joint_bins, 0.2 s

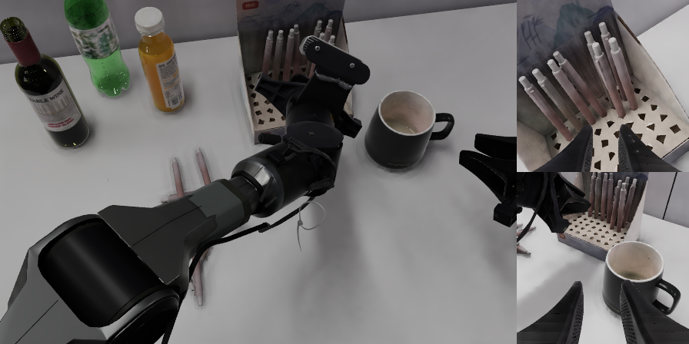R joints -29 83 -23 -85 -58 37, 306 -266 170, 74 57 -36, 61 -79 0, 25. L joints -53 134 -103 76 35 -71, 468 -95 125, 84 -19 -51, -40 -85 -35, 18. Camera 13 38 697, 49 -7 -87, -13 -99 0

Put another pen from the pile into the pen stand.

128 128 128 128 128 128 64 126 110 149 101 135 211 44
